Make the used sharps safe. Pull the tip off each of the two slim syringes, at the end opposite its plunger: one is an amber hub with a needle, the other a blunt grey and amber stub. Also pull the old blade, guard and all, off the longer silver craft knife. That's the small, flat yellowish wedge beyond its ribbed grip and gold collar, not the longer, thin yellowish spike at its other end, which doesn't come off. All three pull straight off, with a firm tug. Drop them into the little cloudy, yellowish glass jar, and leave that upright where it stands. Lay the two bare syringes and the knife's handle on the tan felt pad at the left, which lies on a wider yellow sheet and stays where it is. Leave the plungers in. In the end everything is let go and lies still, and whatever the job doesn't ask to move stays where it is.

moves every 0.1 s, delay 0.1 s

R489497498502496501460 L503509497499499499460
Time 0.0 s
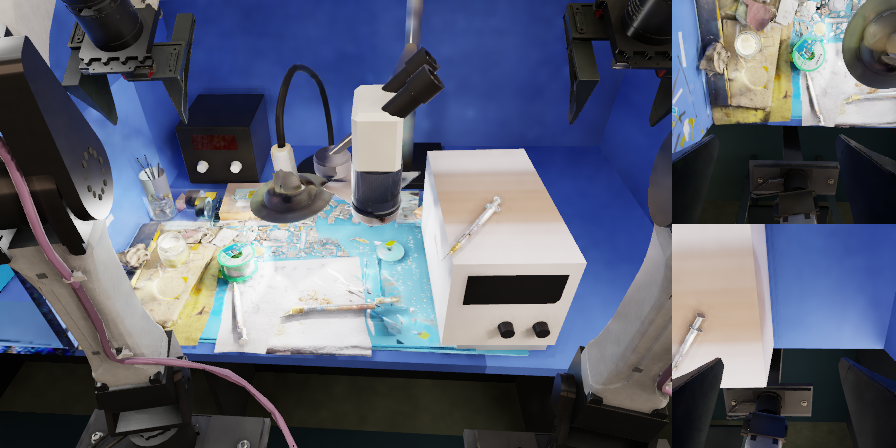C539 R575564379501590543600503492087 L436563388502589545600500497087

R479494496504492502460 L506519495497498499460
R460489490508484503471 L512536489496495497460
R443482484513476505492 L518546483496492496480
R432478478517470507500 L520555477495490494489
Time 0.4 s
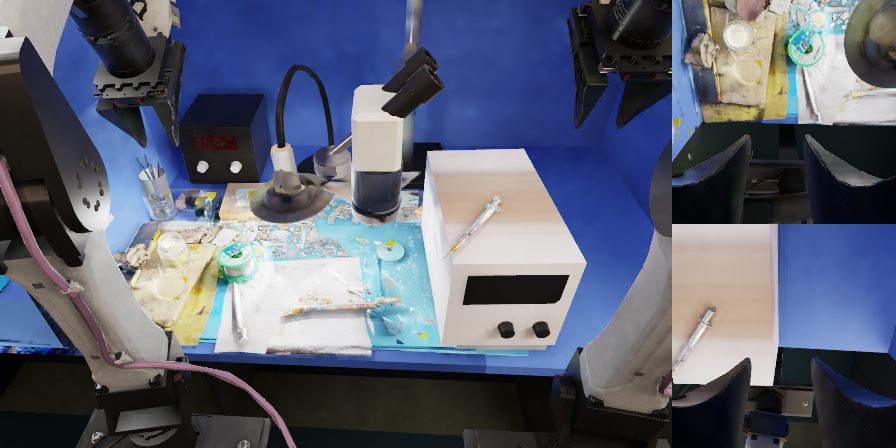C539 R568565378497590544600504501043 L439574386503592539600497498034

R430478475518467508500 L520558476495488494500
R432483473517464508500 L519560476495488493500
R434486472516463508500 L519561477494487492500
R439489472515463507500 L521561478496488492500
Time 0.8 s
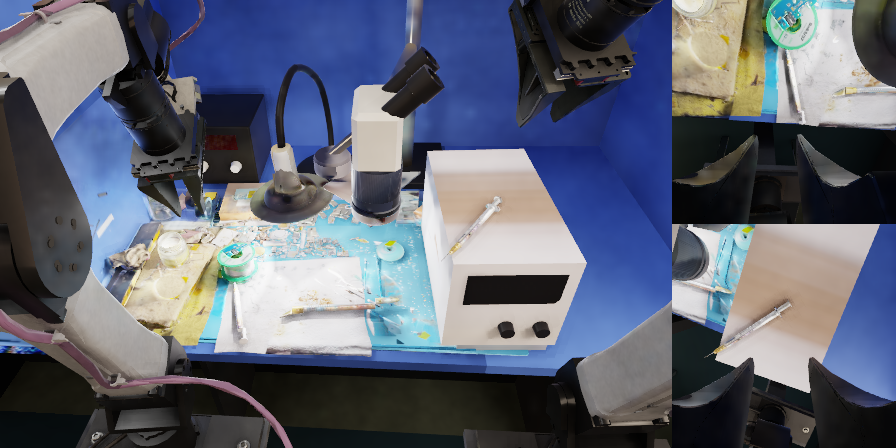C539 R547559371475579555593505535041 L445596377505594533599491508028

R442489472515463507500 L523561479497489493500
R445489474516463506500 L524559479497491494500
R447490475517463506500 L523557480497492496500
R449490477518463505500 L516545485495494498500
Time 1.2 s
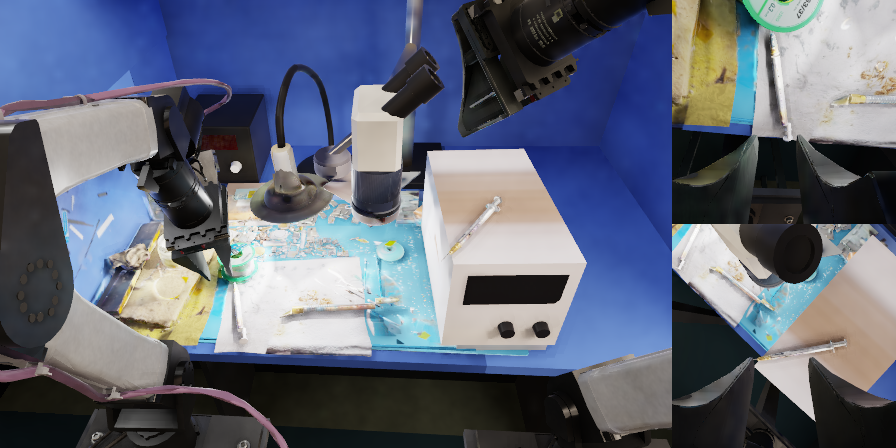C539 R528556365449567554573501568041 L452618370509595529598486516028

R450490479519463505500 L510534489493495499500
R450491483520464504500 L504517498495496500500
R449493484521465503500 L502508499497497501500
R448497488523466502500 L501502502
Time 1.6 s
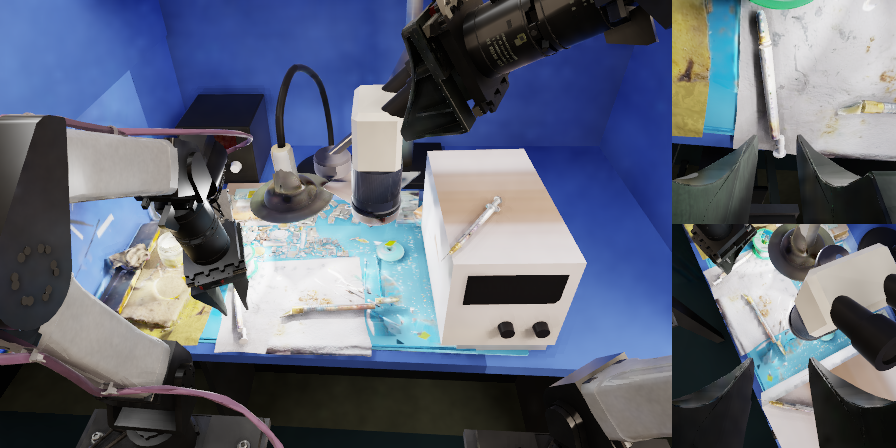C539 R511553361428554544544486589041 L455629366509597522597486521028

R447500490525467502500 L500500502
R446510495526469500500 L500500502
R443520498527471498500 L500500502
R447537502526475496500 L500500502
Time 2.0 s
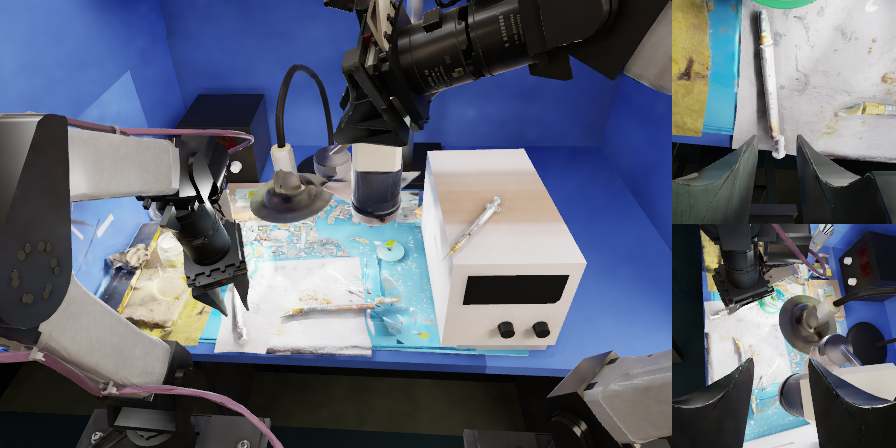C539 R492553361414540532515461591041 L455629366508597522597487522028

R453547504526478494500
R464556504525483492500
R471560504525487491500
R482565505523491490500
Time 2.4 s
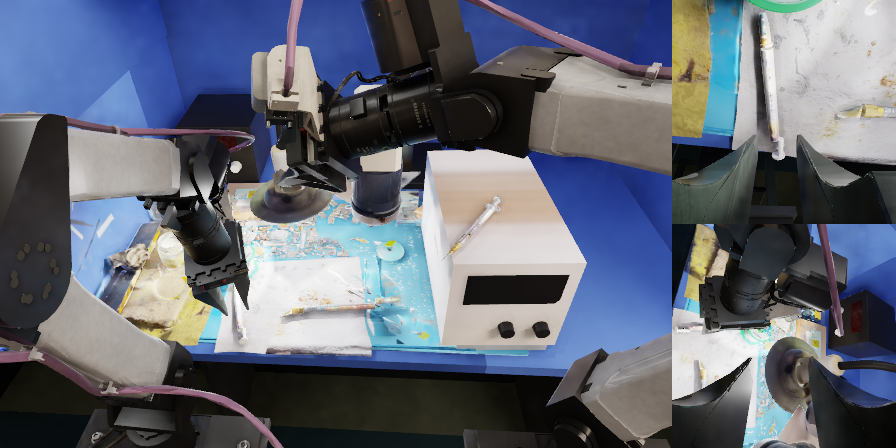C539 R476569364410537523495438578041 L455629366508597523597487523028

R490567506522494489500
R500567506520496488500
R506565505519498488500
R509552504515499489500
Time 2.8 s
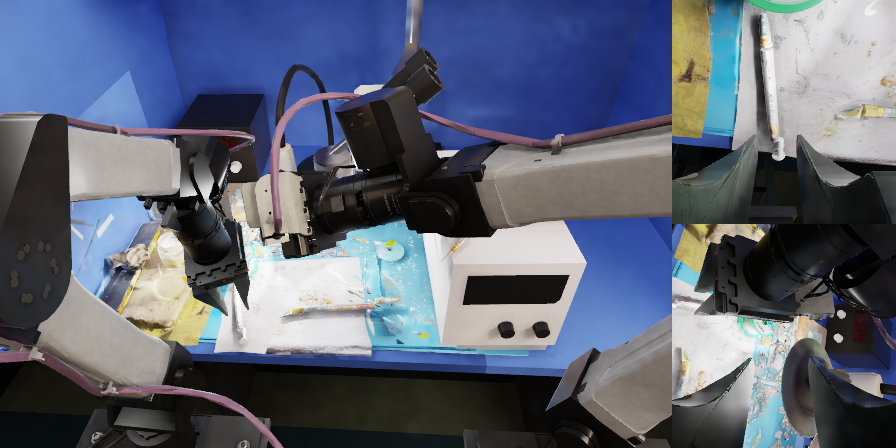C539 R473592366412540526483424562041 L455629366508597523597487523028

R510540502512499490500
R505520501509499494500
R501507500506499497500
R499500499503499499500
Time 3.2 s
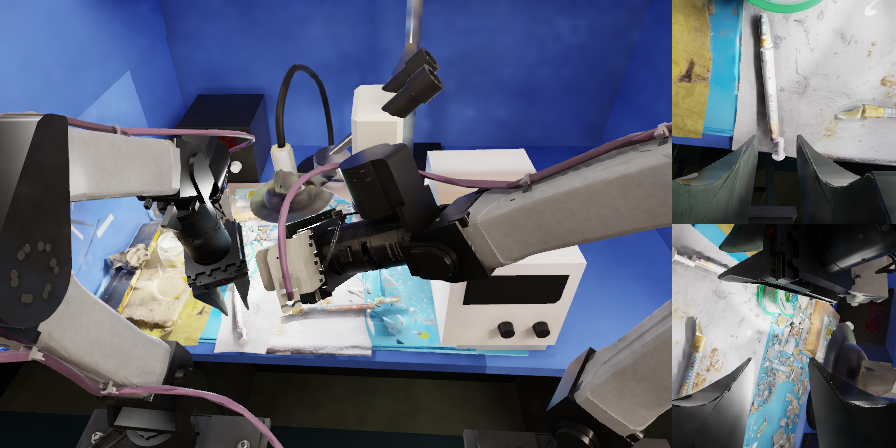C539 R476605367416546530476420554041 L455629366508597523597487523028

R498499498
R498499497
R498499497
R498499498
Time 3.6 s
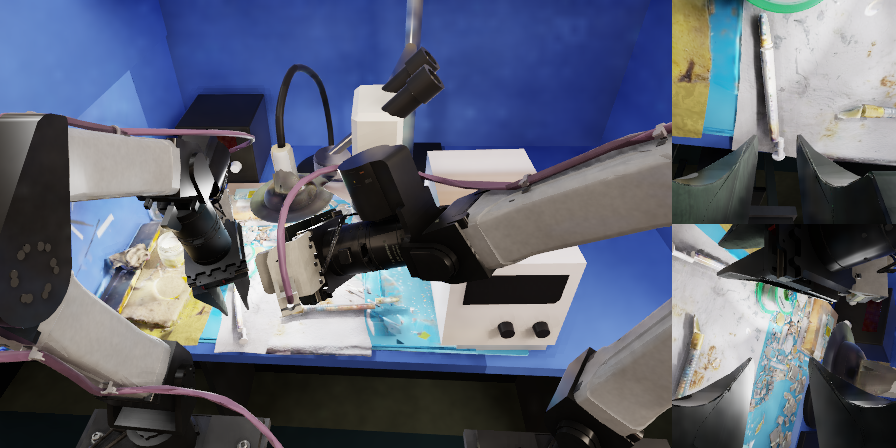C539 R476605367417546531475419553041 L455629366508597523597487523028

R499499498
hold
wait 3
L500504501499500500500
L500508502498499500500
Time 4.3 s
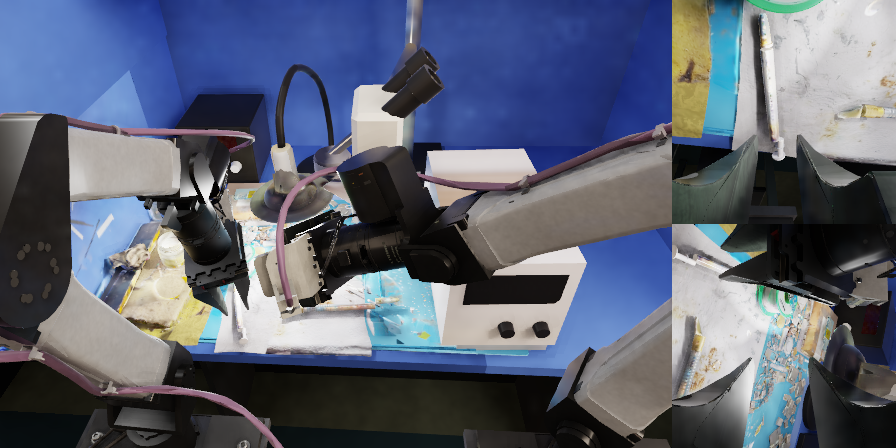C539 R476605366416546530474419552041 L455629367508597523597487523028

L500515501494499500500
L499519499491499500500
L499518498491499500500
L499513500493499500500
